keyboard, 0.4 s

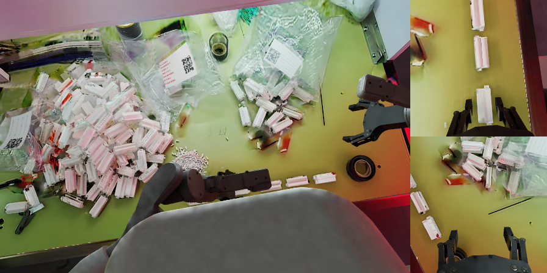R 339 770 240, -49 86 14, 28 0 96, 72. L 81 871 98, 52 85 8, 15 0 -99, 37. Camera 889, 0 97 26, 100 0 0

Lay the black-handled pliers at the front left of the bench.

L> a41 r42 s12 x1
